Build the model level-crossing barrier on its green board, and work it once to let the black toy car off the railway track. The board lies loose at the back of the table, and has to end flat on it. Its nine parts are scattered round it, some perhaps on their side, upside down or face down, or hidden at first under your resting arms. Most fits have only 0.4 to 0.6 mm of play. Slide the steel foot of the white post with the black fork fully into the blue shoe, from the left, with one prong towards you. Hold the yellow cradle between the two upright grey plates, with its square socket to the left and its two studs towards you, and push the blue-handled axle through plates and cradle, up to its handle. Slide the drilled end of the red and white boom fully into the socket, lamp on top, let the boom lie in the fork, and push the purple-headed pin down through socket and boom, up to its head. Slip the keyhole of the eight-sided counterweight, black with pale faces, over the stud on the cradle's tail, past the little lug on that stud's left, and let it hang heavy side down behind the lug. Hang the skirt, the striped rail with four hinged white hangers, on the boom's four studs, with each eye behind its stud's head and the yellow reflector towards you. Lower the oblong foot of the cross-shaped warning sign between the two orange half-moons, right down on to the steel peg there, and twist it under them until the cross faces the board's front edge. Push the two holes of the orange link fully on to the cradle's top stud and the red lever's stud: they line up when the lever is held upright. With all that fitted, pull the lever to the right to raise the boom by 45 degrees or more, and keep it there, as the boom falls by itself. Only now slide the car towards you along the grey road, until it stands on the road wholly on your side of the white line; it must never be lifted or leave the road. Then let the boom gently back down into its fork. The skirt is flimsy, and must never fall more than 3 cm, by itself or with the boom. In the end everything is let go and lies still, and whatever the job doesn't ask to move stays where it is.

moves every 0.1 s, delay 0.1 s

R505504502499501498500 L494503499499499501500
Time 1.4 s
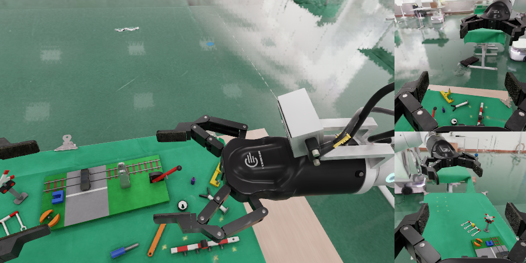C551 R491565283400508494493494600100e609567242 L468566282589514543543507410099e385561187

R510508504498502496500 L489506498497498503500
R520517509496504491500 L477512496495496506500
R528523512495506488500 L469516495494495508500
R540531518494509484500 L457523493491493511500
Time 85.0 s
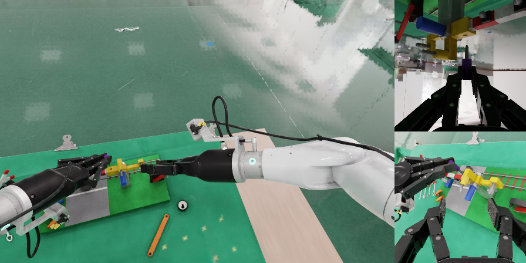C551 R483639329417550524553561558059e590560263 L453647340539552576411502545013e400572211

L503502500
L503500500
hold
hold
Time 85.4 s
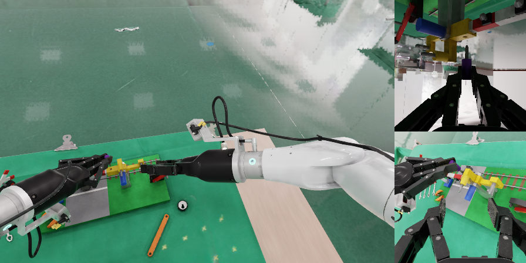C551 R483639329417550524553561558059e590560263 L453648340539552576410502545013e401573211

hold
hold
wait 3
L500501499499500501490
L500502499
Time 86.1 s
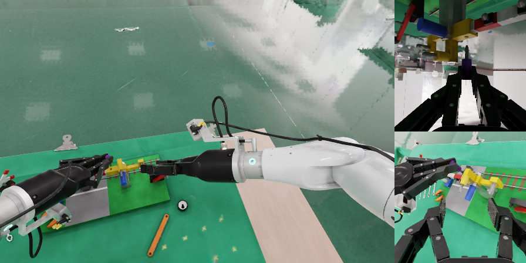C551 R483639329417550524553561558059e590560263 L454648340539552576410503544013e401573211

L499500500
L498502499
L498503498499500500490
L498503498
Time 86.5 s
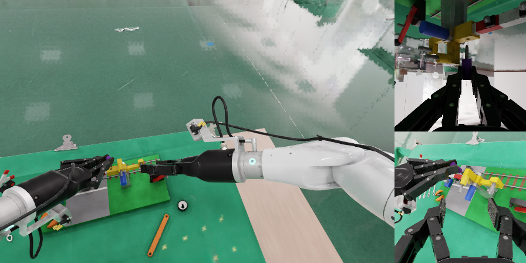C551 R483639329417550524553561558059e590560263 L454649339539553576411502545013e401572211

L499503499
L499502500
L500504499
L501504499
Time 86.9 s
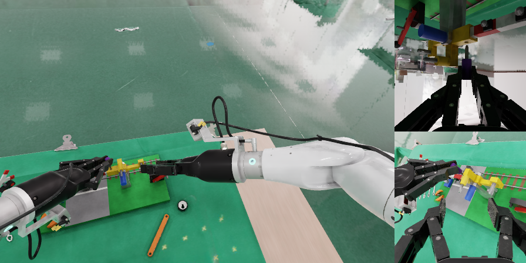C551 R483639329417550524553561558059e590560263 L453649339539553575411502545013e401572211

L501504499
L501503499
L501504499
L501506499
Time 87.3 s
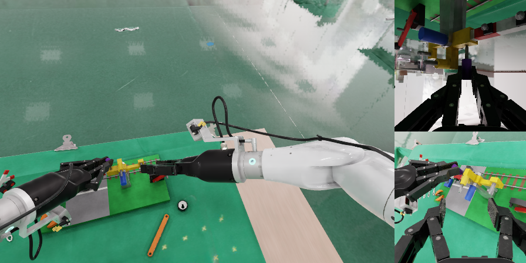C551 R483639329417550524553561558059e590560263 L453650339539553575411502545013e402574211

L501505499
L501503499
hold
hold
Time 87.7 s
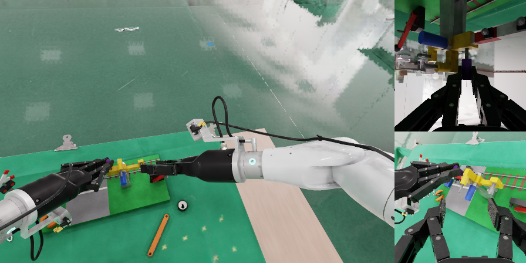C551 R483639329417550524553561558059e590560263 L454652339539553575411502545013e403575210

hold
hold
L500503499
L501505499501500500490
L501506500
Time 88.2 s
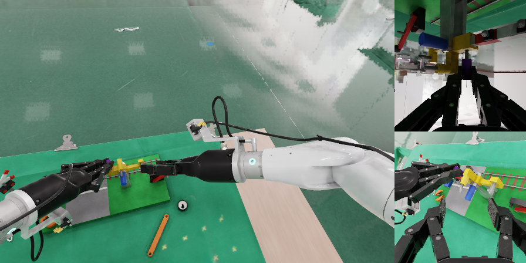C551 R483639329417550524553561558059e590560263 L454652339539553575411501545013e403575210

L501507499
L500506500
L501506499
L501504499
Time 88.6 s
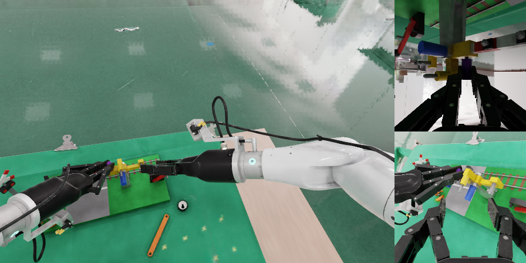C551 R483639329417550524553561558059e590560263 L454655339539552576411501545013e405578210

hold
hold
hold
R504505499502499498494 L500501500500500500514
R508511498503499495494 L501500500500500500514
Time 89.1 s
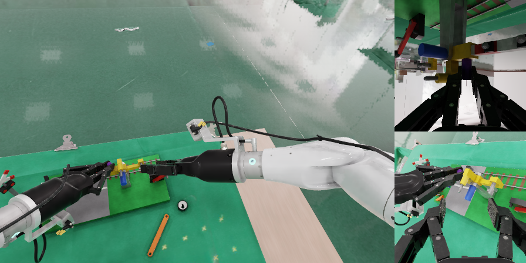C551 R483640329417550524553561559058e591560263 L454655339539552576411502545014e406578210

R517522495506498491500 L501500500500500500512
R523527495509497488500 L500500500
R531537493513496484500 L497498499
R536544491516496482500 L496496496
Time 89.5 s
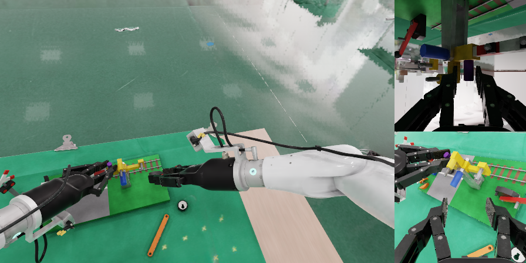C551 R489649326423558526558547566054e594559261 L454655338539552576411502545026e406578209

R539547489517496482500 L494494493
R540548488516496482500 L493494490e492499489
R534541489514497485500 L492493488e490498487
R528533491512498488500 L492493487
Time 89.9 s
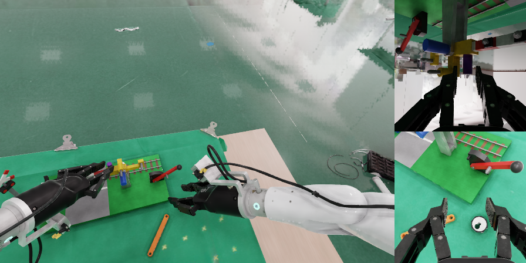C551 R503667322437569536561516577054e600560257 L453653335539552576411502545026e403577206

R519522494508499492500 L491492489
R513515495505499494500 L492494490
R507506500503499497500 L494495492
R502502500 L496497494
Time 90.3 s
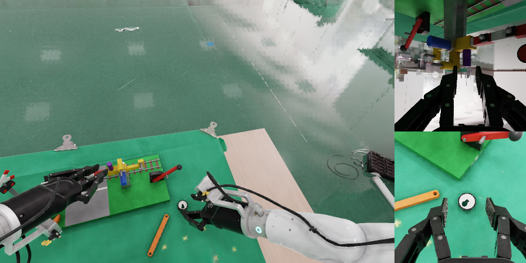C551 R510675319444571542561501580054e601562254 L450650331539552576411502545026e399575202

R500499502 L497498497
L499500498
hold
R501499502
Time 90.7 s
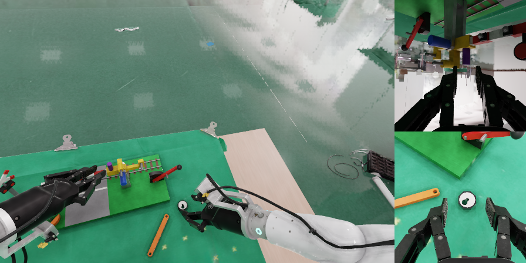C551 R510676319444571542560501580054e601562254 L449649330539552576411502545026e397574201

hold
hold
hold
hold
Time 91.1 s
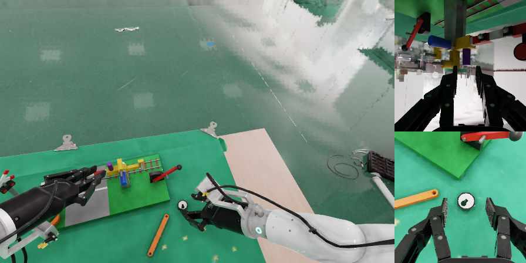C551 R510675319444571542560500580054e601562254 L449649330539552576411502545026e397574201

R499503501
R498506501
R495510501
R494513501
R493514502
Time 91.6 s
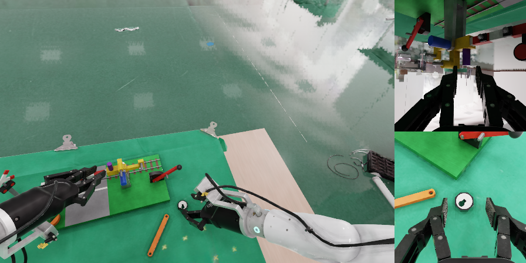C551 R510678321444571543560500580054e599565253 L449649330539552576411502545026e397574201

R493513501
R493512500
R494512500
R495510500
